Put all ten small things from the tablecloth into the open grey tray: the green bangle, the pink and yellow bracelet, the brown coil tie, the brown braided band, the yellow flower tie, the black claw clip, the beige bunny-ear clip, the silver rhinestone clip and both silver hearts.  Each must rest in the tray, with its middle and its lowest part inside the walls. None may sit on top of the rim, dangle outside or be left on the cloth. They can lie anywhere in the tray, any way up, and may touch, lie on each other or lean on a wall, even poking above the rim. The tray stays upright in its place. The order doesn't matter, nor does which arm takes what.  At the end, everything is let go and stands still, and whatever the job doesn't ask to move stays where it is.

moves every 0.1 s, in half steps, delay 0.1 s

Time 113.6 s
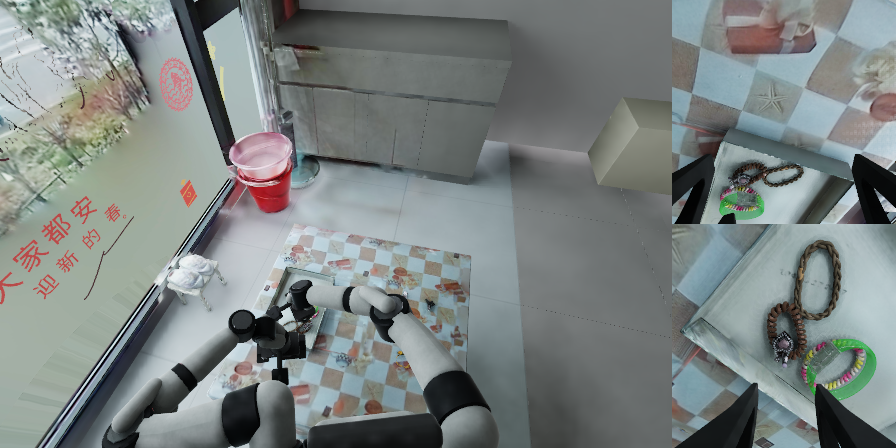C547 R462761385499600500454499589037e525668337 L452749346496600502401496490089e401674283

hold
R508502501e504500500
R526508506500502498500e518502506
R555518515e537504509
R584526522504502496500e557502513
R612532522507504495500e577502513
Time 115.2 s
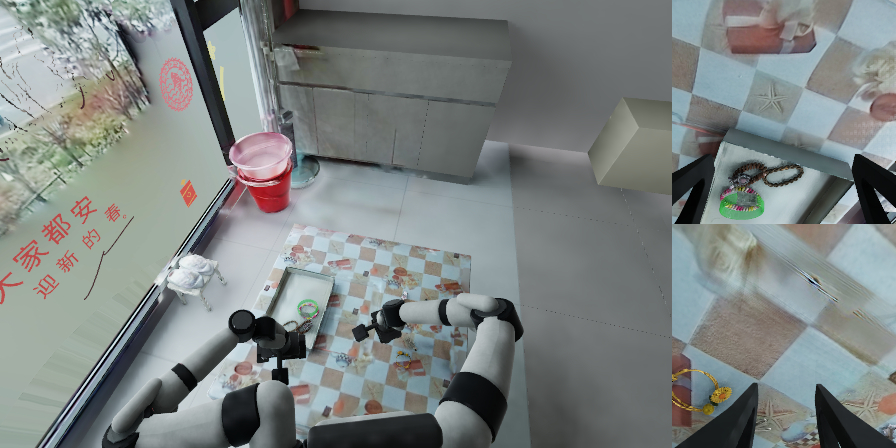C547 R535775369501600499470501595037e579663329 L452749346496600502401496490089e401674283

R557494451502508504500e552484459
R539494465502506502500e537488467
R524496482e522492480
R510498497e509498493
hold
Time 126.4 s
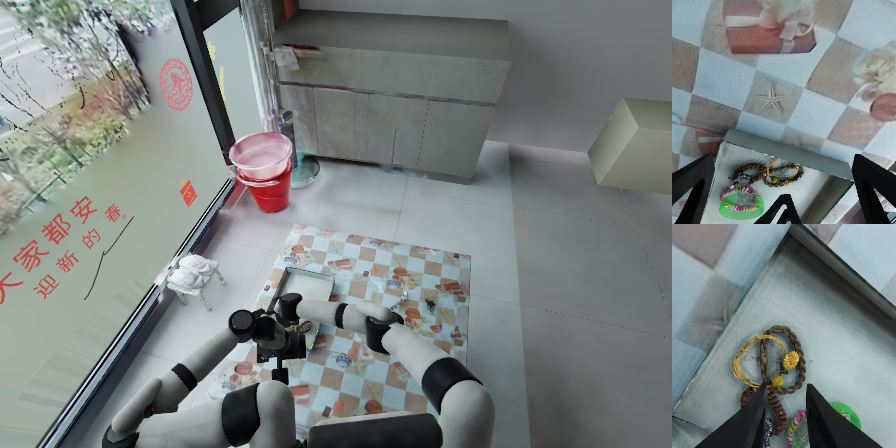C547 R450767383482598507474488596037e526684337 L452749346496600502401496490089e401674283

R584502500498524498509
R583502498498524498500
R575500495498524498500
R577502495498524498500
R575502495498524500500
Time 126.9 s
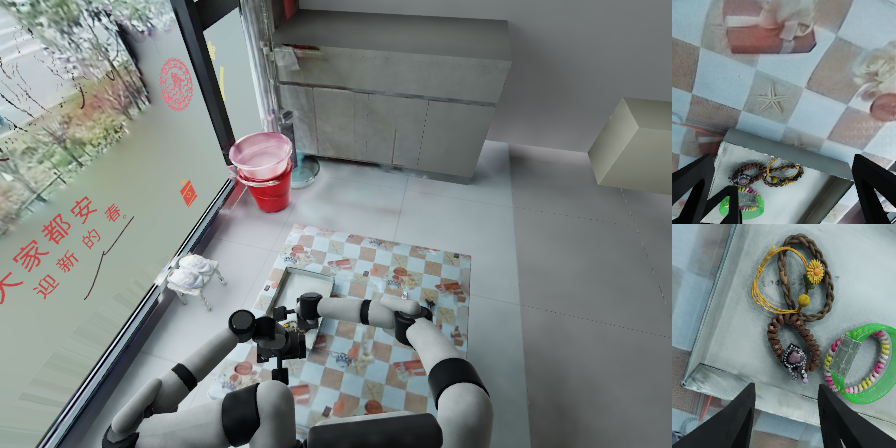C547 R469767382486599509495490599041e543686340 L452749346496600502401496490089e401674283

R575506489496524500500
R575506489496524500500
R573504489498524500500
R575504489498524500500
R576506487496524500500
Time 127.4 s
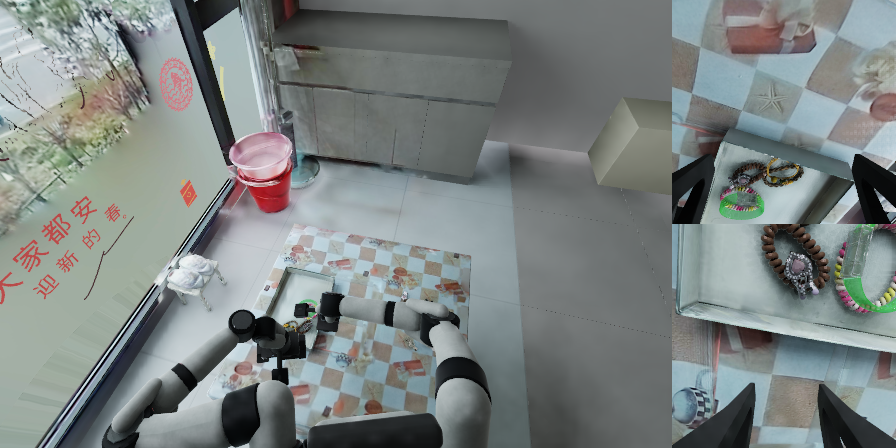C547 R487767379488599510515492598041e558689338 L452749346496600502401496490089e401674283

R577506489494524499500
R576506487496522500500e556508483
R576506487496522498500e556506481
R575504489496524498500
R575504489496524500500
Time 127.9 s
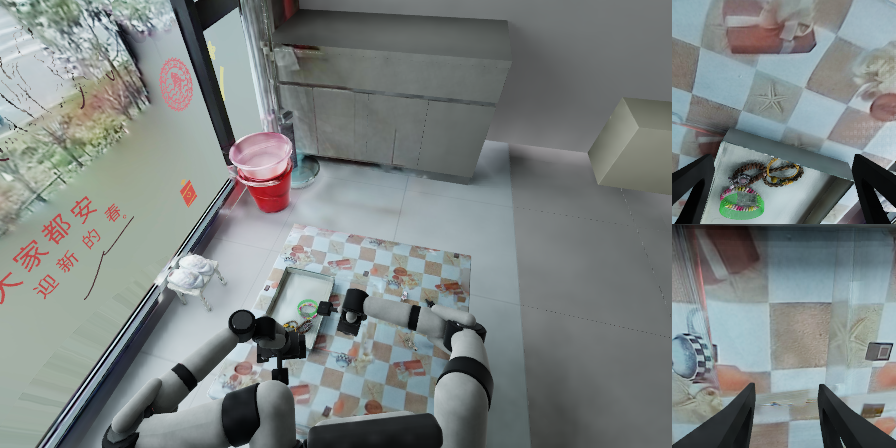C547 R504767378490599510534494594041e571693334 L452749346496600502401496490089e401674283

R574508481496524500500
R576510481496524500500e553504473
R574508483494522499500e549492474
R577502491496522498500
R575496497500524498500
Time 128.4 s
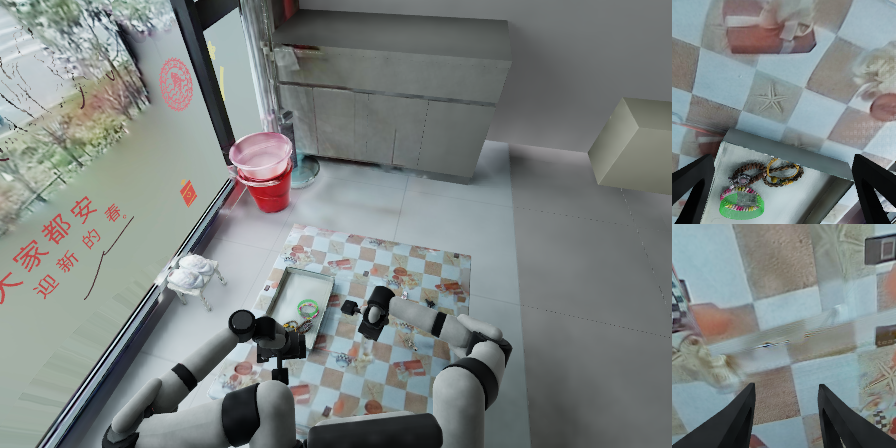C547 R522767375492599509552497585041e584695327 L452749346496600502401496490089e401674283

R572508481496522500500
R574512477494522499500e545474472
R576506483496524498500e544454478
R577496495498524496500
R574496501500524498500
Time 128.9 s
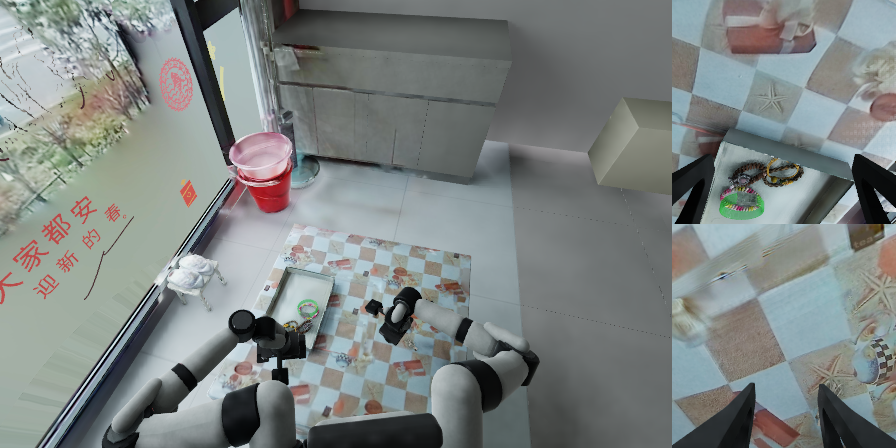C547 R542768371494600506570500572041e595691320 L452749346496600502401496490089e401674283

R563502496500520500500e528454482
R547506490498514500500e519454490
R536504497498514498500
R527504509502514500500
R522510502500512500500
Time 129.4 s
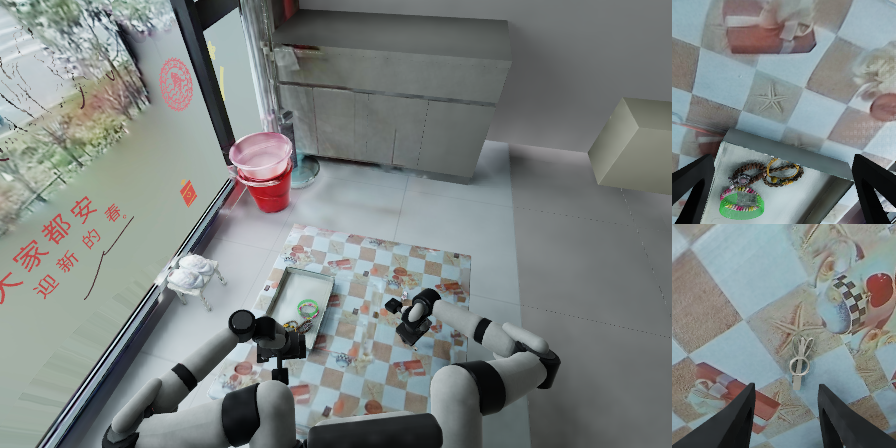C547 R551770369495600505578501563041e599684317 L452749346496600502401496490089e401674283

R520512498500510500500e502478500
R516508499500508500500e500476502
R510502505
R503500512
R498508504
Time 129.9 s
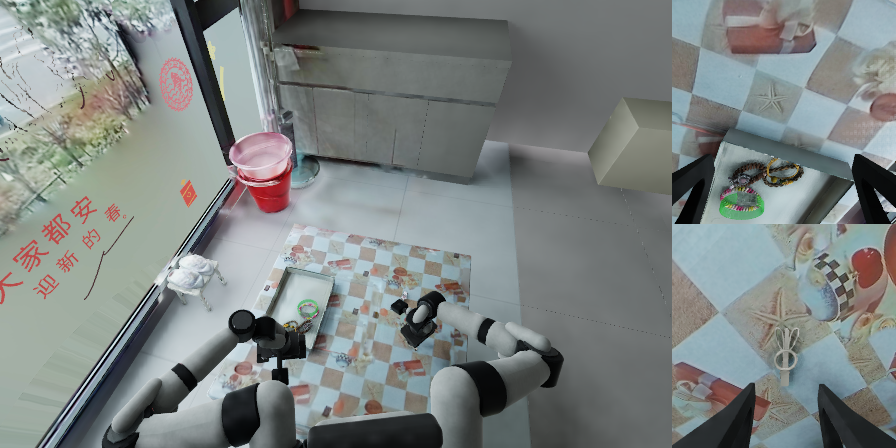C547 R555773368497600504580500559041e599682317 L452749346496600502401496490089e401674283

R496510502
R498512502e491486509
R494510501e491482509
R493498507
R491492513
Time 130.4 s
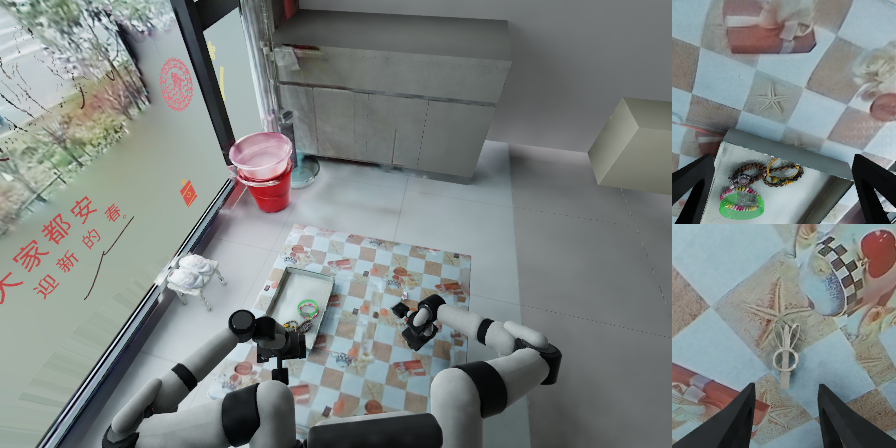C547 R555775368497600504581500559041e598681318 L452749346496600502401496490089e401674283

R493496505
R494498503
R494498503
R494498503
R494498503
R494498503
R494498503
R496498502
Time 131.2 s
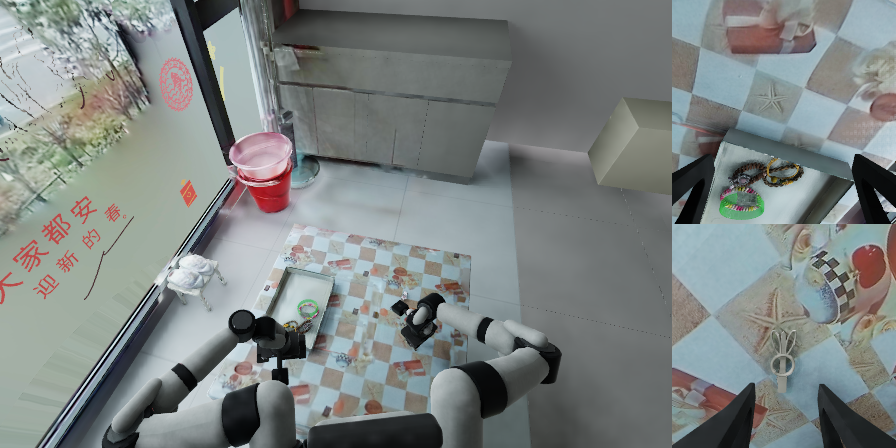C547 R555775369497600505581500559041e598681318 L452749346496600502401496490089e401674283

hold
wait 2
R498514500498500498500
R496526500496500498500
R496532498
R498534496496500498500
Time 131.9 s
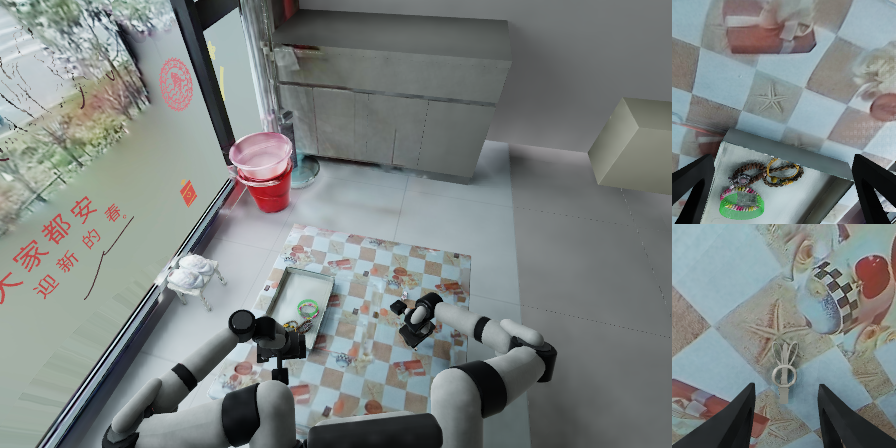C547 R554779369497600503581501559041e596682320 L452749346496600502401496490089e401674283

R502530496e485502513
R500524498e487496511
R500512502
R499506508
R502504504502498498460
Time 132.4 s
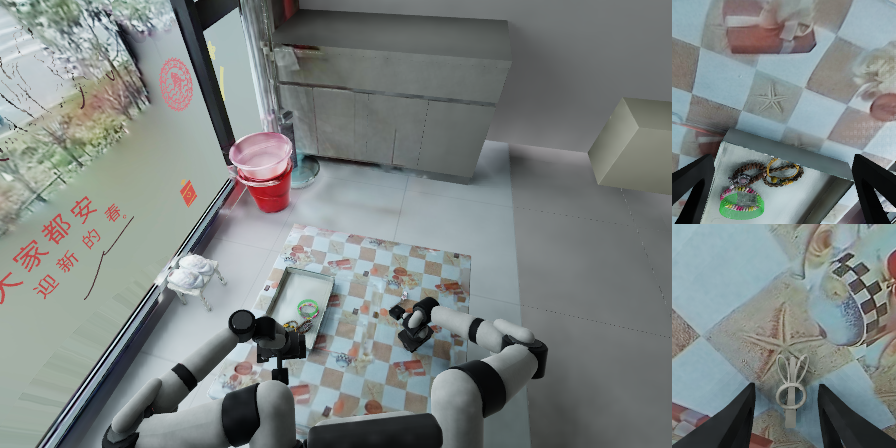C547 R554783368497600502581501558034e594684321 L452749346496600502401496490089e401674283

R504504502502498498460
R502502500500500498474
R502502500500500500482
R504502500500500498482
R502502498500500498482
R504490498
R502478498
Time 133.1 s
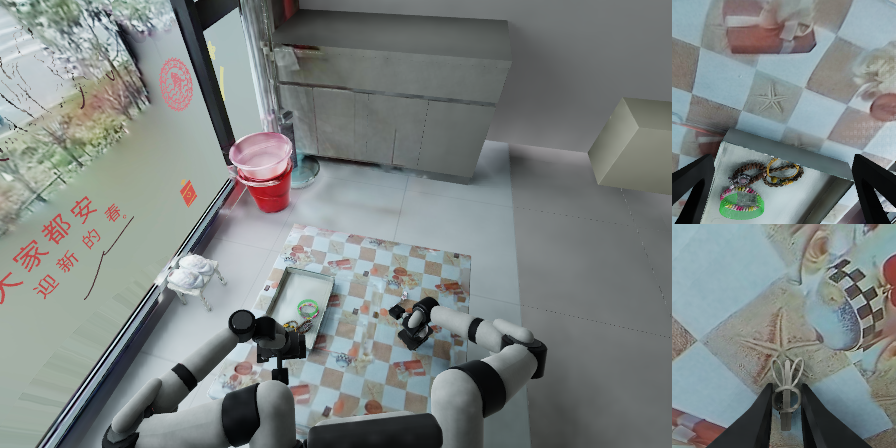C547 R553783369497600502581501558018e594683321 L452749346496600502401496490089e401674283

R504468500
R512464501e502458502
R514464501e500454502
R511462507
R509474509
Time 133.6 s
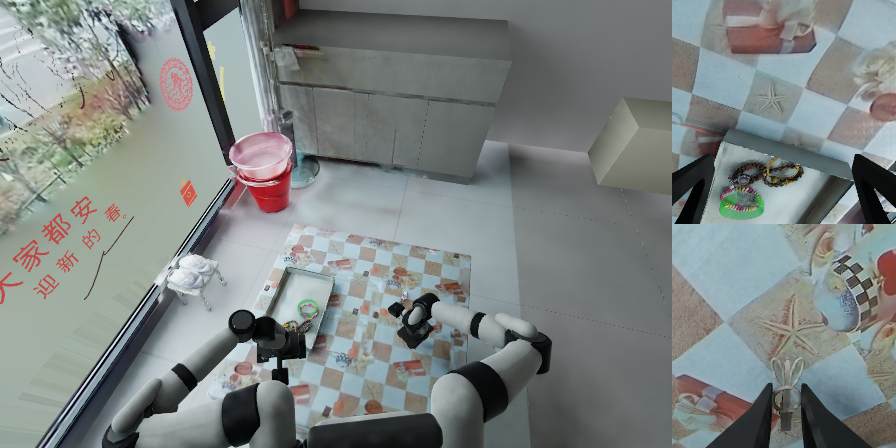C547 R553774369497600503581501559018e594677321 L452749346496600502401496490089e401674283

R508492501
R506500497
R506502497
R506502497
R506502497
R508502497
R508500497
R508500497
R506502497
R506502497
R506502497
R506502497
R486488503502490498490
R465474509504480498490
R446468515506472499490
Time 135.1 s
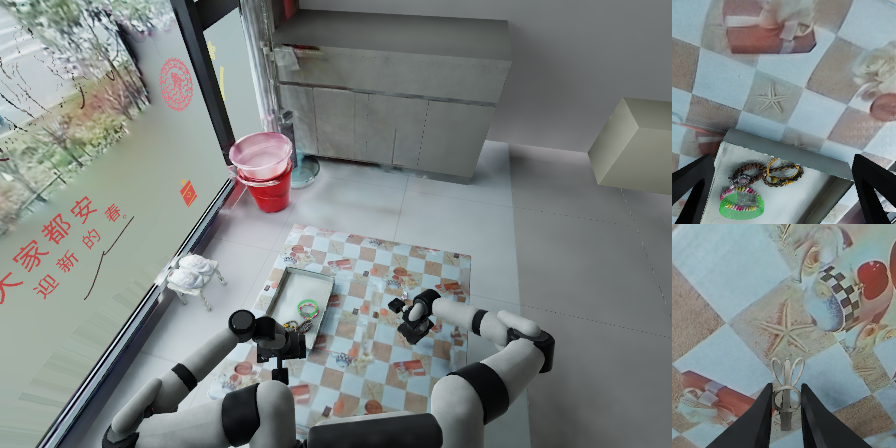C547 R549770371497600505576499565018e592674323 L452749346496600502401496490089e401674283

R434470518504472500490
R432482516504474500490e461486531
R432488516504474500490e457486532
R434492522506474499490
R432494524508474499490
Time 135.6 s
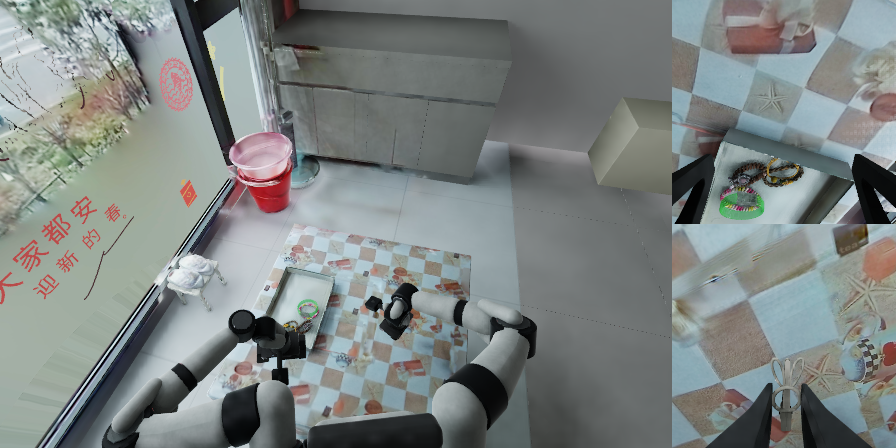C547 R531766375494600507559498580018e584673329 L452749346496600502401496490089e401674283

R432500518506474499490
R434500518504476498490
R434500518504476498490
R434500516504474498490
R434500516504474498490
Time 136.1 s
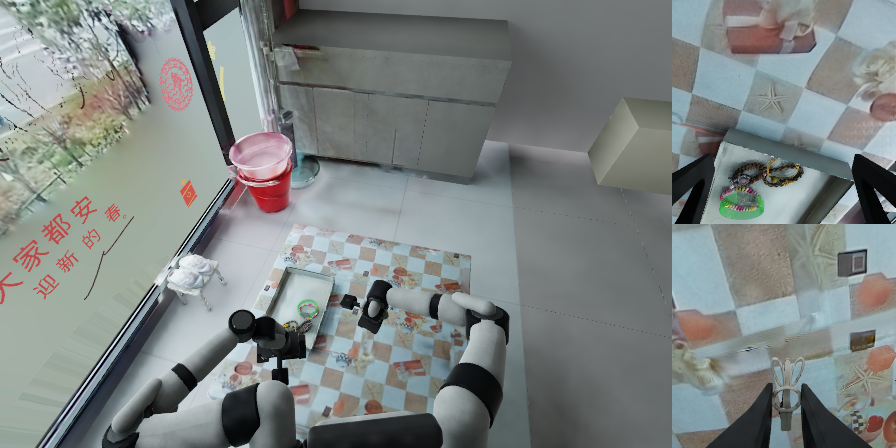C547 R515766379492599509543495590018e574675335 L452749346496600502401496490089e401674283

R434500518506474499490
R432500518506474501490
R430500518506474501490
R430498520506476501490
R428498517506474501490
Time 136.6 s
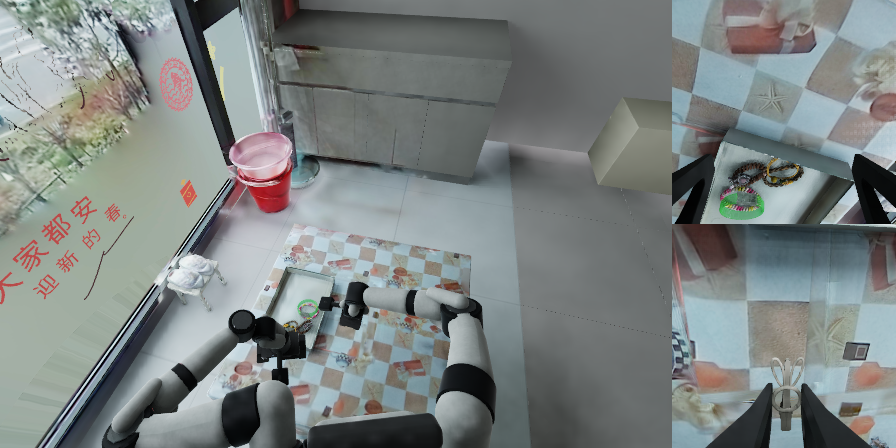C547 R498767383489599510522492597018e561674339 L452749346496600502401496490089e401674283

R430498518506474501490
R430498518506474499490
R430498520506476499490
R428498517506474501490
R428500515506474501490
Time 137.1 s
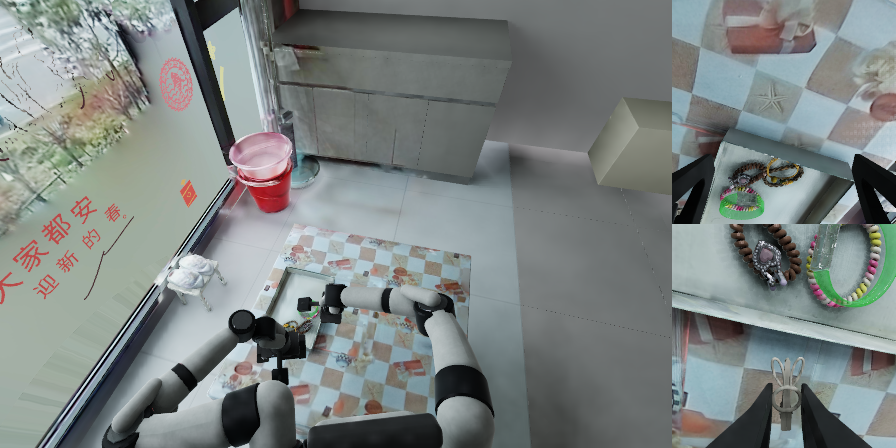C547 R479766388485598512498488599018e545674341 L452749346496600502401496490089e401674283

R430500518506474501490
R428498515506474501490
R430500516506474501490
R430502514506474501490
R431504512504476500490
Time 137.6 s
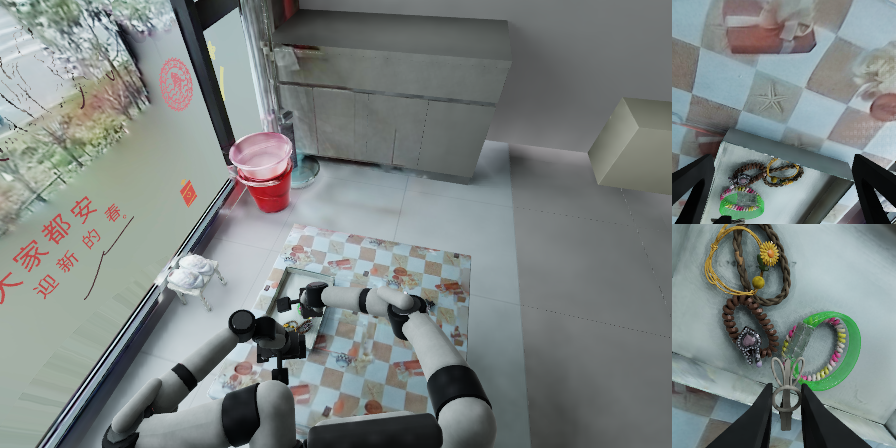C547 R462766393482597513476483596018e529675338 L452749346496600502401496490089e401674283

R429510509504476500490
R427514509504476500490
R440530502502480500490
R452544496502486500490
R473550491498494500490
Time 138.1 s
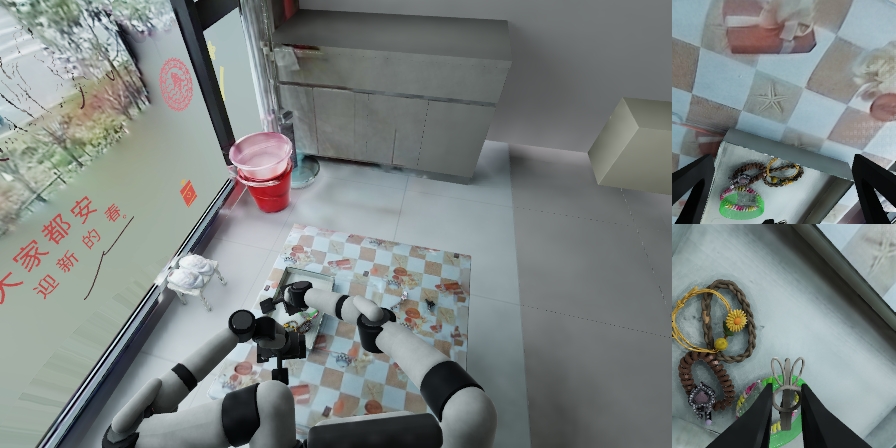C547 R449770398480597514462479590018e515679334 L452749346496600502401496490089e401674283

R485548487
R492538483e513540507
R497530490
R514520503500502498514
R512512501500502498514
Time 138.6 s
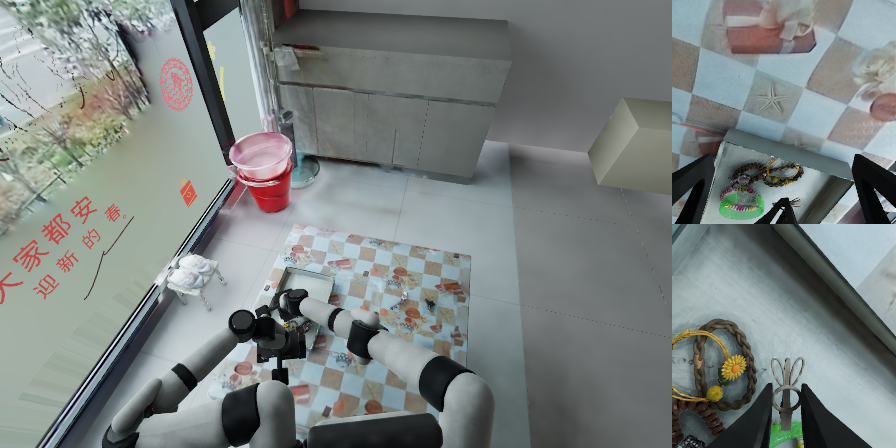C547 R446777395479597512460480589024e511685332 L452749346496600502401496490089e401674283

R506506499500502500512
R506504503
R507502507
R507500509
R507502509
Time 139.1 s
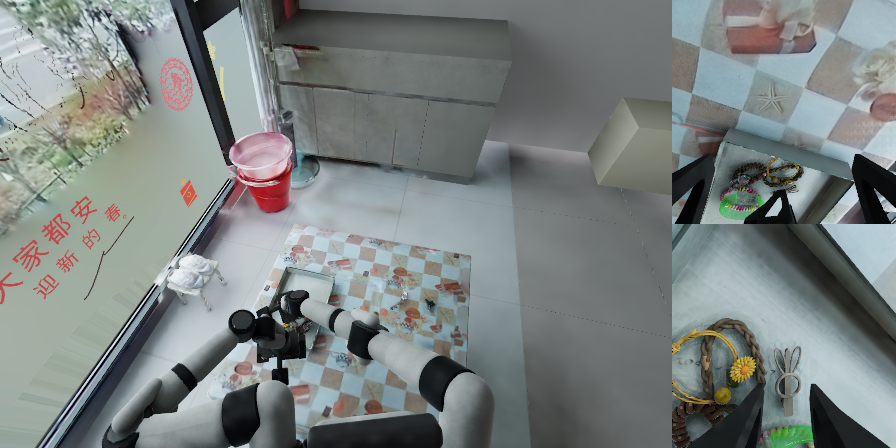C547 R446777394479597511460481590030e512685333 L452749346496600502401496490089e401674283

R507490507
R507480507
R507460515e537494517
R505452514e550498525
R513458507
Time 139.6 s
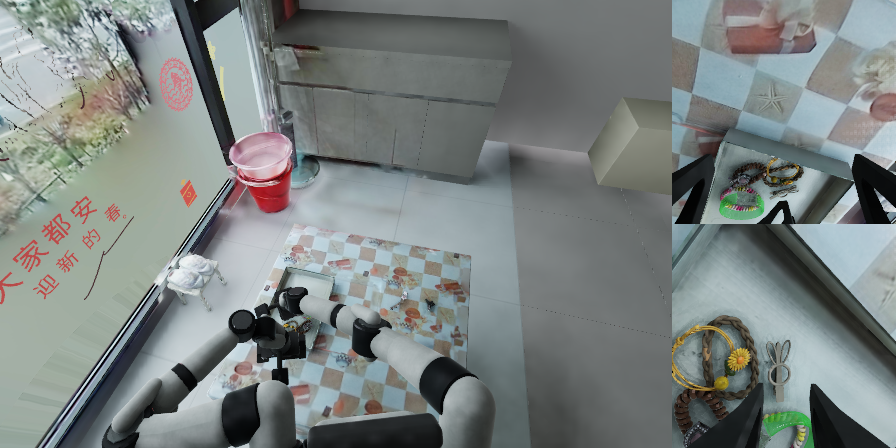C547 R444770394477597512460480589030e515682334 L452749346496600502401496490089e401674283

R521460510
R517456512
R509454507
R508454505502500498507
R509454507502500498507
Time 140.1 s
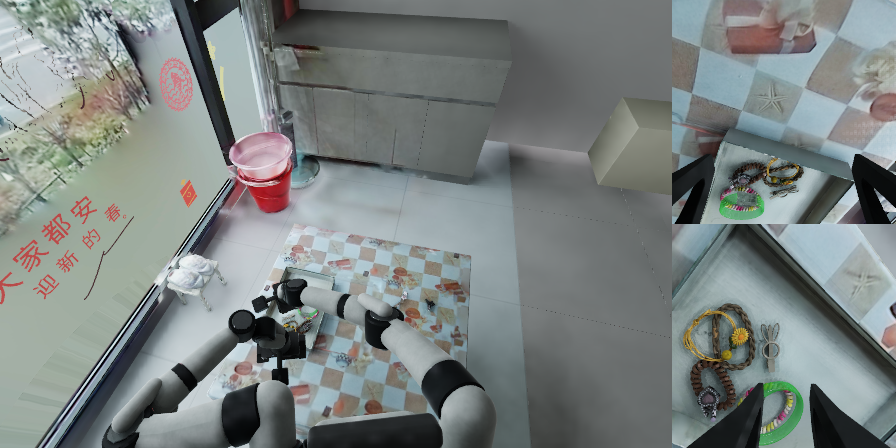C547 R445759395478597512460480589033e521678337 L452749346496600502401496490089e401674283

R511474507
R511494507
R510506503
R510506501
R508506501
R508506501
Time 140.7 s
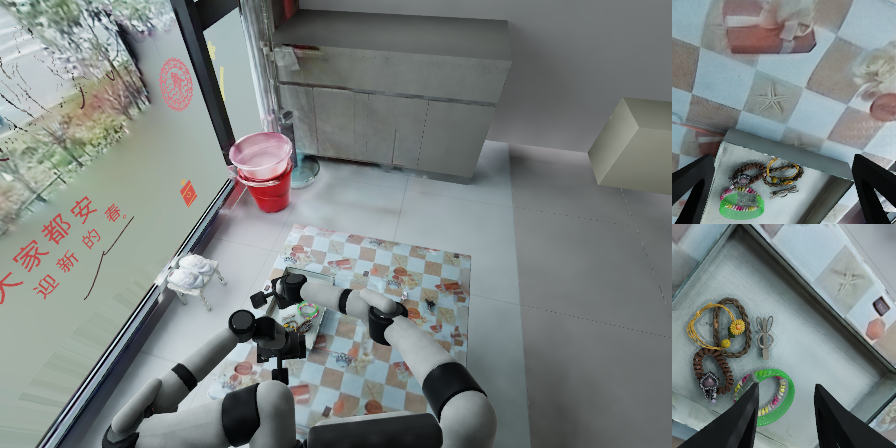C547 R446754396478597513460479589036e524675338 L452749346496600502401496490089e401674283

R508506503
R508506503
R506504501
R506504501
R508506503
R508506503
R506504501
R506504501
R508506501
R515508507e506504503
R538516520498502498500e522508506
R573528535496500498500e545514512
R612542549496500496500e569520516
R647550558497500492500e589524516
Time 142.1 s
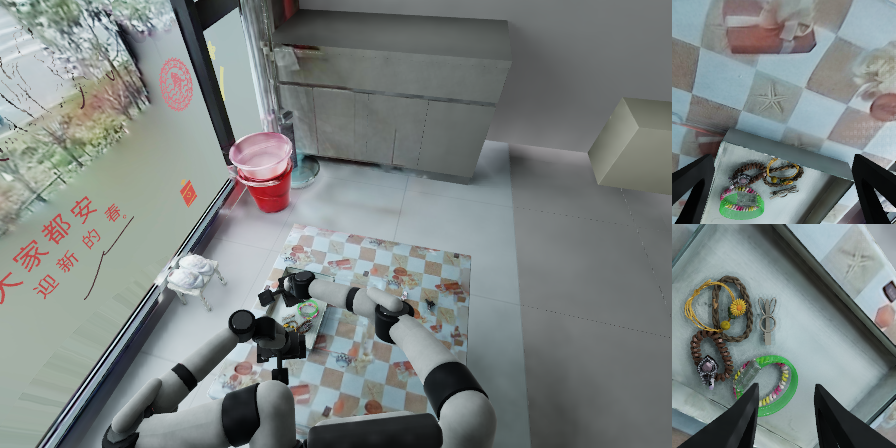C547 R460759402479597510458482589036e534677340 L452749346496600502401496490089e401674283

R674554554497498492500e603524514
R693554546495498489500e612520504
R710552535495498487500e617518497
R715546522495496486500e618514487
R712540506494494483500e612510478
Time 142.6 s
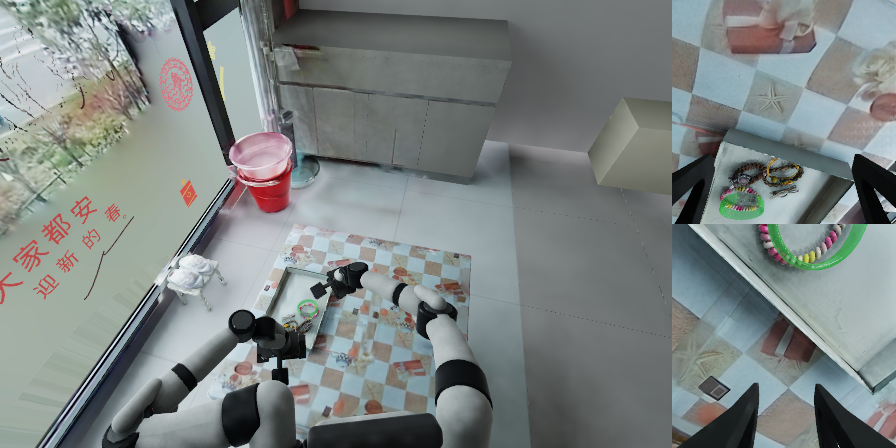C547 R502769410486599506452488587036e556681340 L452749346496600502401496490089e401674283

R701532495494496483500e601504473
R682526483493496485500e589498470
R653518478493496485500e573496471
R616512479495496487500e554496477
R570506486499498494500e534498485
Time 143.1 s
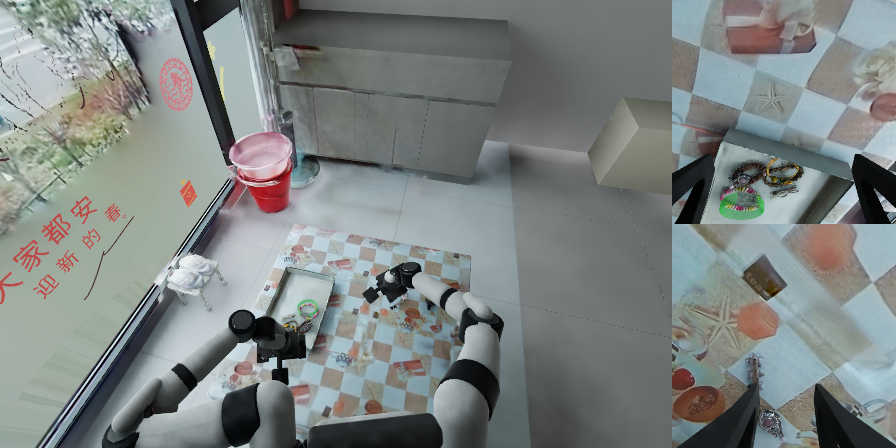C547 R544774407499600500448499585036e576681335 L452749346496600502401496490089e401674283

R527504492e515500493
R506504497
R500504498
R502504498
R502504498
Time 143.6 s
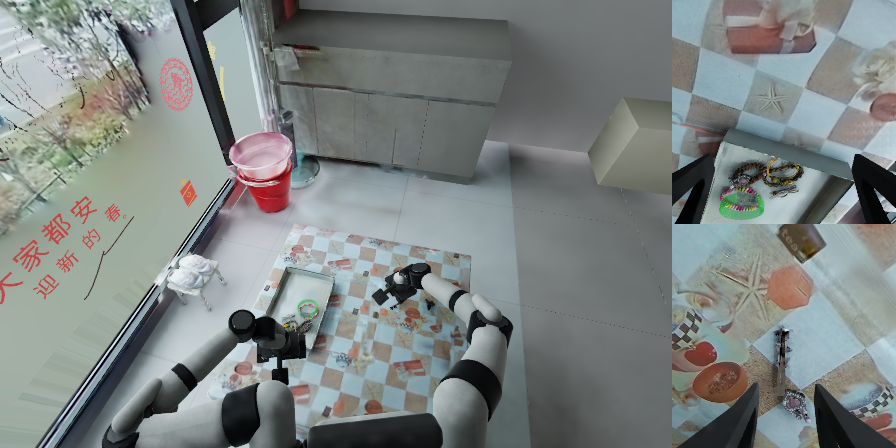C547 R546774407499600500447499585036e579680333 L452749346496600502401496490089e401674283

R502504498
R502504498
R500504498
R500504498
hold
R504502500
R504502500
R504502500
R504502500
R508516499500504498500
R510528497500508498500
R508536497500506500500
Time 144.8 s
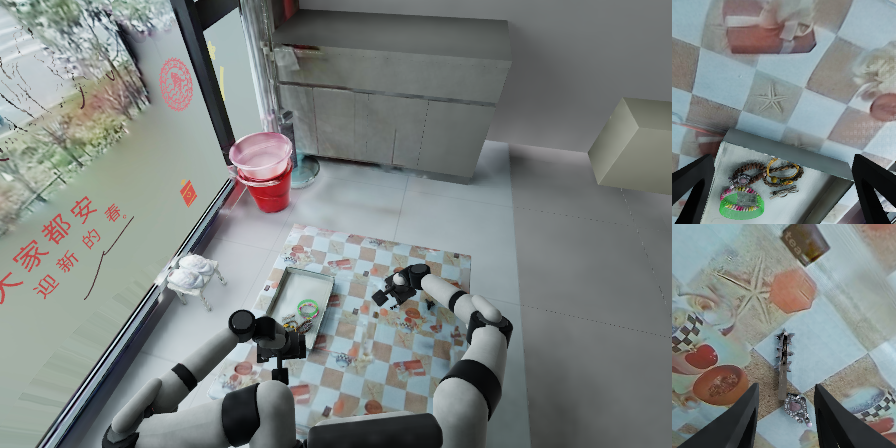C547 R548778406500600499449501586036e578682333 L452749346496600502401496490089e401674283

R502534502
R496526504
R492520503
R492514503
R494508503
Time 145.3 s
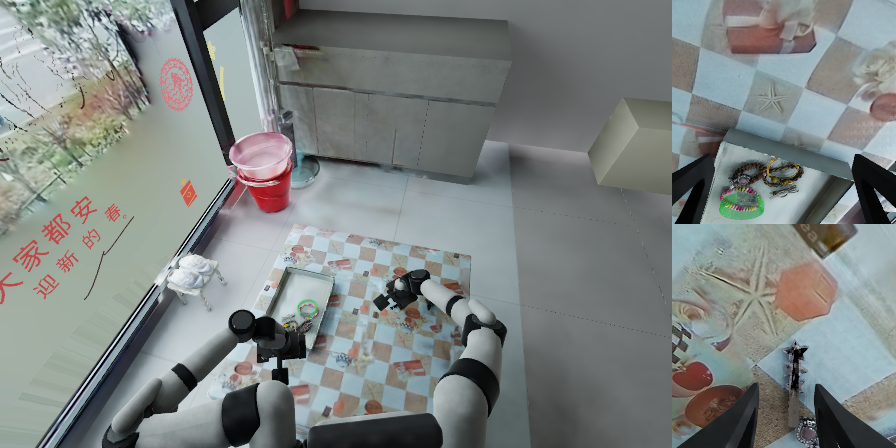C547 R548783405500600499450501587036e577685334 L452749346496600502401496490089e401674283

R496504504502502500463
R495500506502502500463
R496500504502500502479
R498500504502500502490
R500500504500502500490
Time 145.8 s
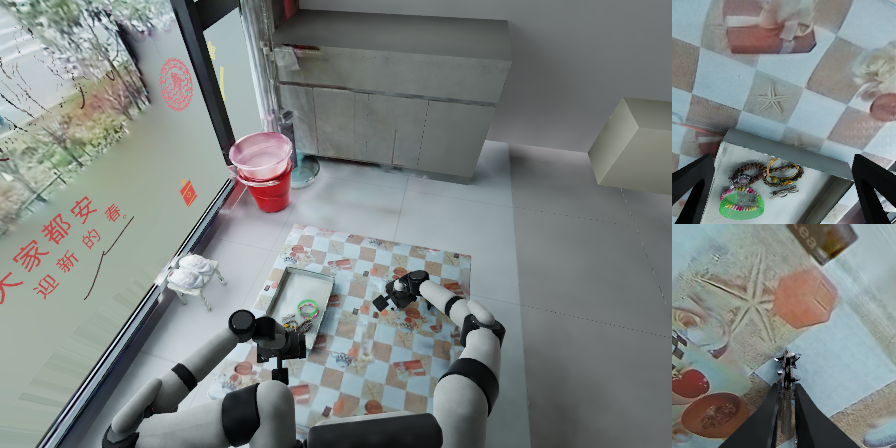C547 R547784405499600499450500586011e577686334 L452749346496600502401496490089e401674283

R500500504500502500490
R498488504
R496476502
R496466502
R504458504
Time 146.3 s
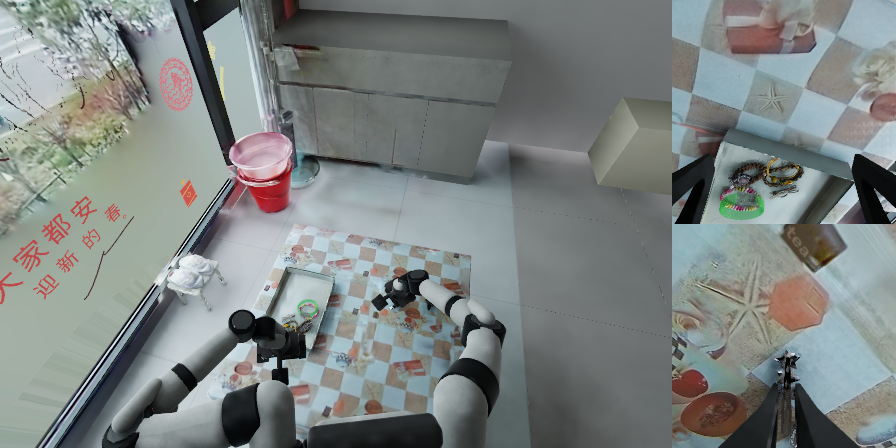C547 R546780406499600500449499586011e578684333 L452749346496600502401496490089e401674283

R510458505
R506460503
R504476500
R504490500
R504498498
